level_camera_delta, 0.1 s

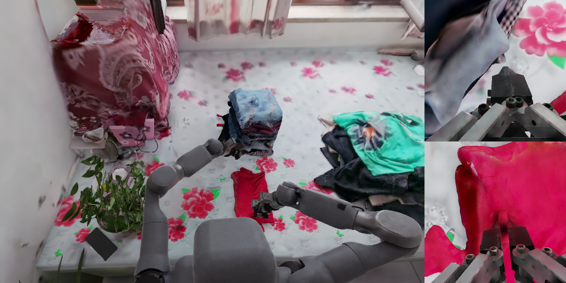R 230 1113 398, -33 94 1, 1 -1 100, 10. L 213 1056 764, 67 64 37, 35 17 -92, 0. Camera 1141, 1 78 63, 100 -1 0

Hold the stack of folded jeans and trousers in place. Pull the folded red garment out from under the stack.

R503497488500499501490 L502496500500500499500
